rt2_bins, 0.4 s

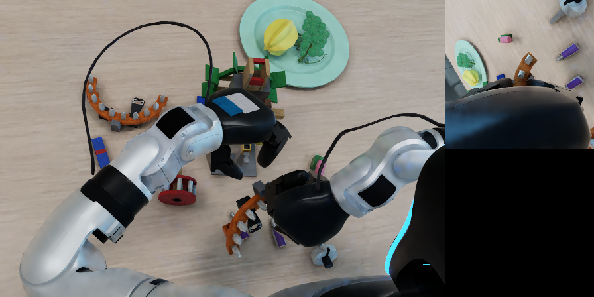R 200 -27 137, 57 -24 -79, -68 41 -61, 17, tips -33 74 132, -33 96 125, -59 42 53. L 230 52 180, -44 -31 -84, 40 -91 13, 25, tips 25 67 118, 26 101 121, 54 44 49. Camera 6 210 728, 41 -20 -89, -6 -98 19

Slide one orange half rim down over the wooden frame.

0 128 128 128 128 128 128 255 128 128 128 128 128 128 128 128 128 127 127 126 129 131 128 193 128 128 128 128 128 128 128 128 128
